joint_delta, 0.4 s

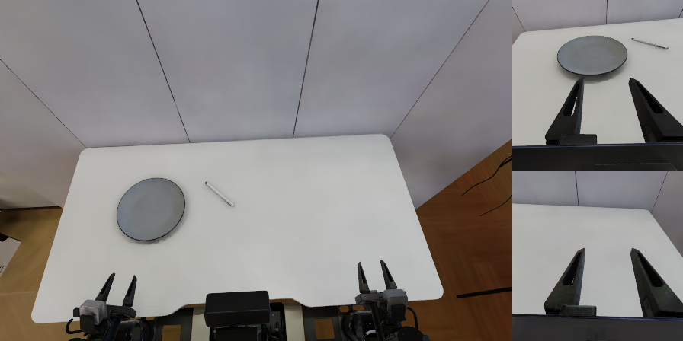R joints 0 14 -9 0 2 -1, 133 -326 153, 100 2 -9, 2 -100 3, 54. L joints 1 12 -8 4 -8 2, 128 313 127, 98 -11 -16, -12 -99 -3, 54. Camera 13 -31 888, 49 -1 -87, -4 -100 0

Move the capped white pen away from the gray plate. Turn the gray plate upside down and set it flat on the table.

R572840262511499500478 L596849324622326561472
